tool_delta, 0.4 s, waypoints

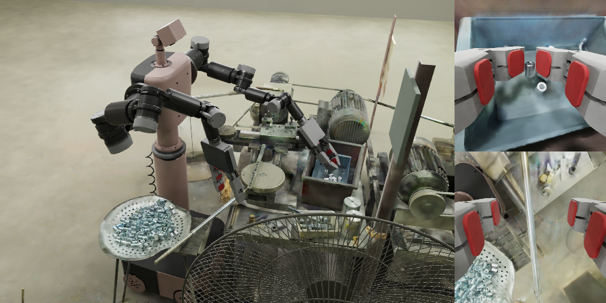R 13 1129 1337, 22 97 1, 65 -14 -75, 106. L 523 1205 1620, 59 68 -43, -53 -8 -85, 14. Camera 1318, 0 56 83, 100 0 0

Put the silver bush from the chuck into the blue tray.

R500500500 L500500500500500500519
